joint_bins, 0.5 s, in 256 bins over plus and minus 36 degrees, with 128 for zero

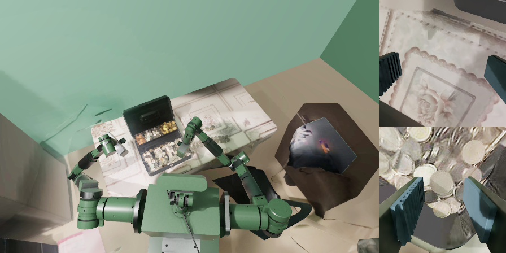R joints 156 -102 -134 -74 45 119 -4, 425 23 44, 6 10 -99, 91 -42 1, 38. L joints -117 -55 122 -142 -42 123 -16, 408 411 90, 31 1 -95, -63 -75 -21, 86. Camera -160 -31 1245, 54 2 -84, 6 -100 1

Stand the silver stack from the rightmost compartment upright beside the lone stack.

126 128 126 128 127 126 128 112 128 128 128 128 128 128 128 255
